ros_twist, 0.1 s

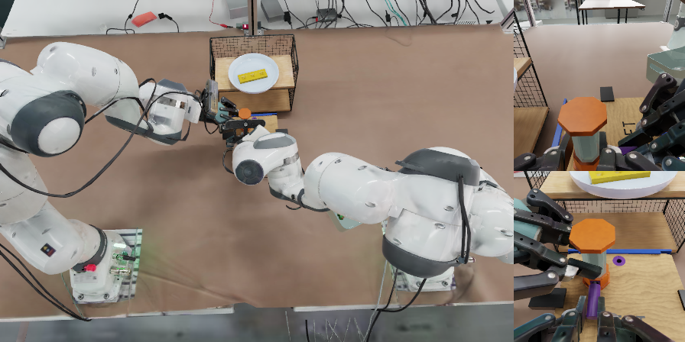R 363 42 119, 71 1 -71, 1 -100 0, 14. L 415 49 142, 2 -88 -48, -100 -1 -2, 27. Camera -185 17 1055, 40 -1 -91, -4 -100 -1

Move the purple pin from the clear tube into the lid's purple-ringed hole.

right_twist: {linear: {x: -0.058, y: -0.003, z: 0.002}, angular: {x: 0.00, y: 0.00, z: 0.00}}
right_gripper: {position: 0.000}
left_twist: {linear: {x: 0.000, y: 0.000, z: 0.000}, angular: {x: 0.00, y: 0.00, z: 0.00}}
left_gripper: {position: 0.000}
